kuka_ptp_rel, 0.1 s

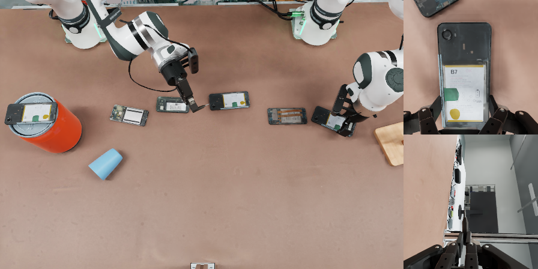R joints 59 18 -4 -131 -148 123 76, 475 -14 232, 87 48 -7, 6 3 100, 10. L joints 1 17 4 -146 0 163 122, 452 574 6, 0 0 -100, -89 45 0, 76. Camera 856 27 1047, -33 -2 -94, 0 100 -2

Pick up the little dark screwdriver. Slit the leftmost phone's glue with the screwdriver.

R: GRIP(0.0)
L: PTP_REL {A1 -0.01, A2 -0.03, A3 0.01, A4 -0.08, A5 -0.10, A6 0.12, A7 0.05}
L: GRIP(88.8)
